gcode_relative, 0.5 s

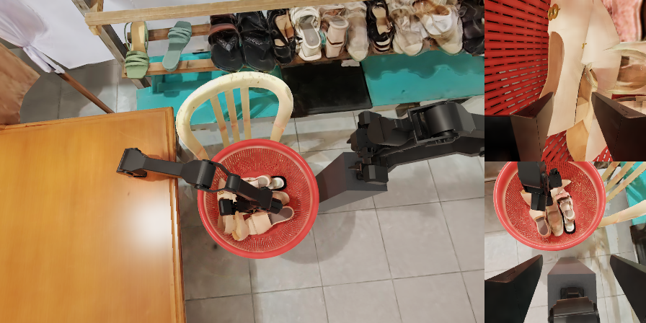R -3 -276 203, 1 41 -91, 100 -3 0, 71. L -121 67 -200, -13 46 -88, 14 -87 -47, 40. Camera -229 16 921, 27 2 -96, 1 -100 -1

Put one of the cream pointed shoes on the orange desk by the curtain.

T1 G91 G1 X0.0 Y0.0 Z0.0 A0.0 B0.0 C0.0 S70.8
T2 G91 G1 X-4.9 Y9.8 Z-19.8 A0.6 B1.1 C-0.5 S41.0
